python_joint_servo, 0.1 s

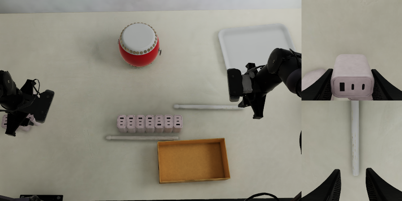R joints -8 110 -70 13 57 -100, 348 -267 92, 0 17 -99, 100 4 0, 29. L joints 10 95 -51 0 49 112, 269 366 80, 1 0 -100, -99 15 -1, 43. Camera 17 -13 858, 38 3 -93, 5 -100 -1
right.servo_j([-0.141, 1.912, -1.214, 0.229, 0.994, -1.743])
right.gripper.move(0.029)
left.servo_j([0.173, 1.656, -0.891, -0.006, 0.853, 1.949])
left.gripper.move(0.043)

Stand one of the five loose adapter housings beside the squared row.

right.gripper.move(0.030)
left.servo_j([0.062, 1.586, -1.009, 0.000, 1.043, 1.804])
left.gripper.move(0.033)
